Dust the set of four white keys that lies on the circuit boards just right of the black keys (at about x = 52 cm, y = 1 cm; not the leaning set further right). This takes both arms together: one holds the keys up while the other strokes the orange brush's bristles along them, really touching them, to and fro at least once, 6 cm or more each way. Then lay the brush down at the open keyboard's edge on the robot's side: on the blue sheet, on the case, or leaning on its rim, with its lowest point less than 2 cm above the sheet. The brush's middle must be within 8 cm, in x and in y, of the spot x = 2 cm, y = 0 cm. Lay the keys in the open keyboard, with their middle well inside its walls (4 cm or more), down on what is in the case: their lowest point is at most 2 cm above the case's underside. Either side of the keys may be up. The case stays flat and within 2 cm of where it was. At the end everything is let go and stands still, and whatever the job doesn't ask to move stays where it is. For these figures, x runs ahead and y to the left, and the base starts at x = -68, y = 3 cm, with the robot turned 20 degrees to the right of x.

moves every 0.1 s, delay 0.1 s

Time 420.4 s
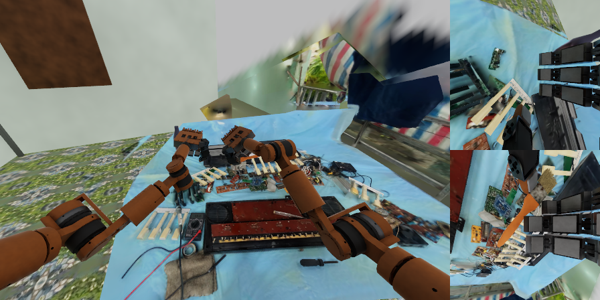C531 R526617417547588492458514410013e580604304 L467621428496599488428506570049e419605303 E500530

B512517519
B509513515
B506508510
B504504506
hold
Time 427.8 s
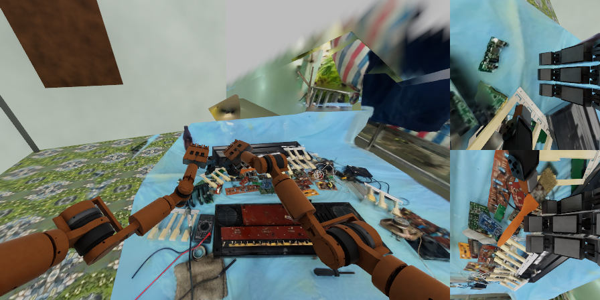C530 R520635422548585481452508413013e565602304 L466644435492599492430500572049e417603307 E500530

L500502500499500501500
L500502500
L501502500
L501502500
L500502500
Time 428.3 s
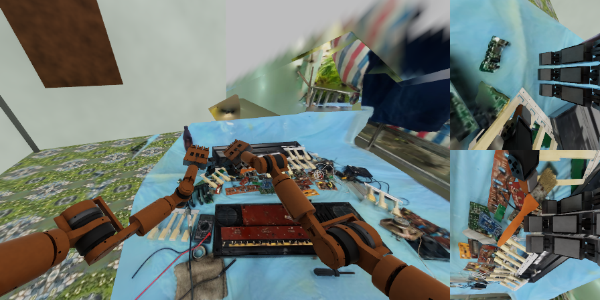C530 R520635422548585481452508413013e565602304 L466646435491599491430500571049e417602307 E500530

L500502499
L500502499
hold
L500501500
L500502500
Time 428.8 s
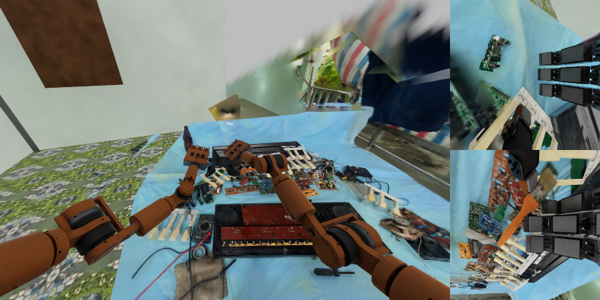C530 R520635422548585481452508413013e565602304 L466646435491599491430500572049e417602307 E500530

L499502501
L500502500
L500502500
L500502500
L500502500
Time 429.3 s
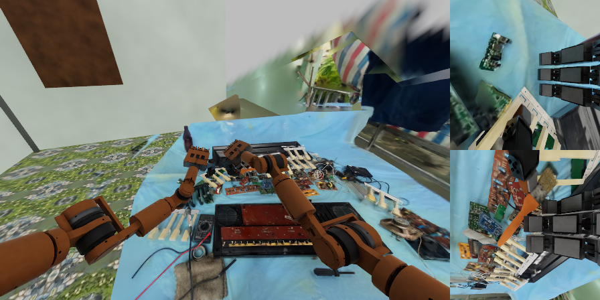C530 R520635422548585481452508413013e565602304 L466648435492599491430501572049e418602308 E500530

L500502500
L500502500
L500502500
L500500500
L500500500
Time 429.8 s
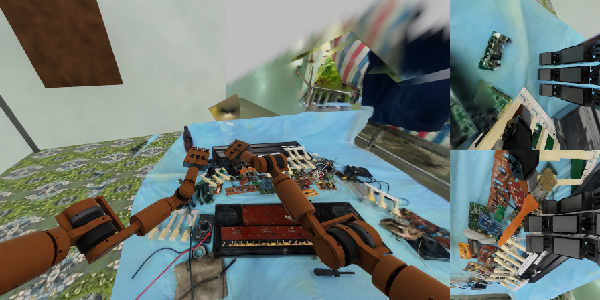C530 R520635422548586481452508413013e565602304 L466648435492599491430500571049e418602308 E500530

hold
hold
hold
hold
L500498500
L500496500
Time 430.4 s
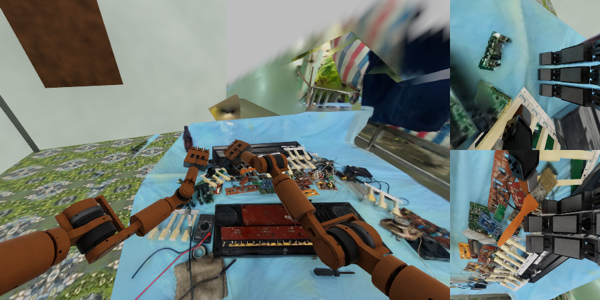C530 R520635422548586481452508413013e565602304 L466648435491599491430500571049e418601308 E500530

L501497501500499499500
L501499501499498498500
L501499501
L502499501499499499500
hold
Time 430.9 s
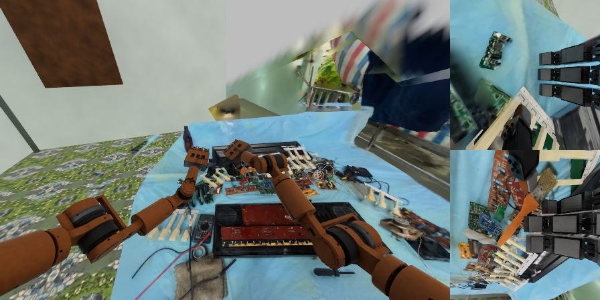C530 R520635422548586481452508413013e565602304 L466648435493599490429502570049e419601308 E500530

hold
hold
hold
L500500500500499500500
L500501500
L500502500
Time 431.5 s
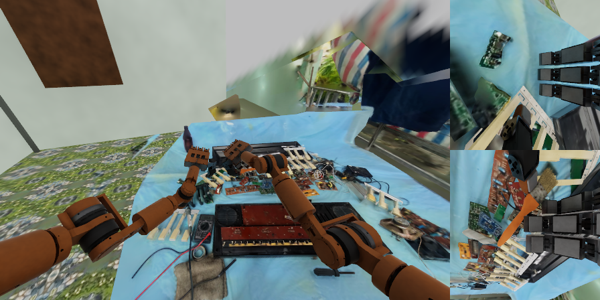C530 R520635422548586481452508413013e565602304 L467648435493599489428503570049e421600308 E500530

hold
L500502500
L500502500
L500502500
L500500500
